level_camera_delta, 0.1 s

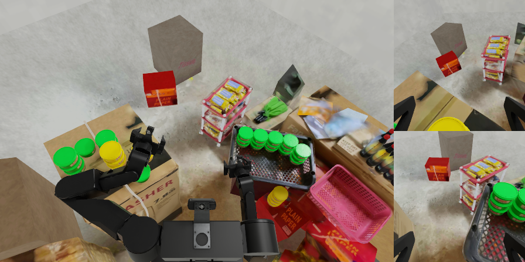R 218 1178 564, -19 41 89, 98 1 20, 99. L -186 909 565, 14 37 92, 94 25 -24, 99. Camera 1124, 1 84 54, 100 -2 0

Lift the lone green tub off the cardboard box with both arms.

R463451495501479499500 L474498463498510495500
